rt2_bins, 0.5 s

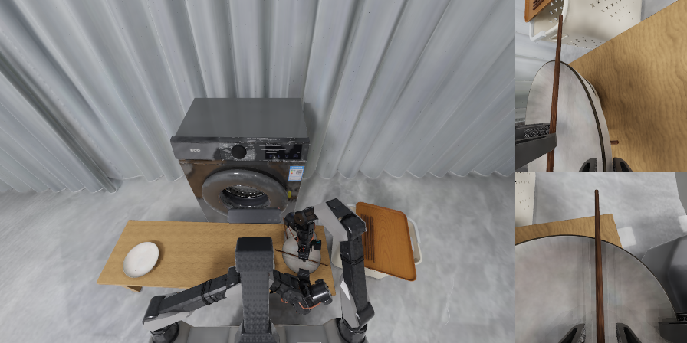R 213 -208 457, -31 -8 -95, -92 29 27, 17. L 149 -184 444, 68 -15 -71, -69 16 -70, 7. Camera -90 -29 1393, 66 2 -75, 0 -100 -3

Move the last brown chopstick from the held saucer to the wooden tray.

0 128 129 127 128 128 130 255 128 128 128 128 128 128 255
